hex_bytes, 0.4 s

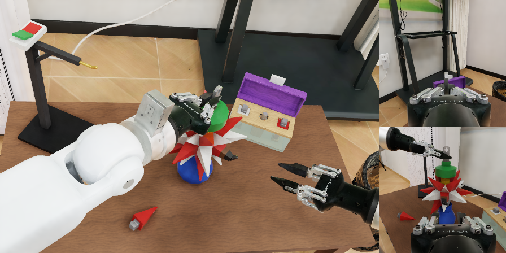R 295 674 425, -78 35 52, 55 0 83, 36. L 151 584 530, 62 27 74, 77 0 -64, 7. Camera 1130, 13 79 60, 99 -16 0

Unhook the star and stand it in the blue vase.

800800800800800800A517977FE819800800800FFF
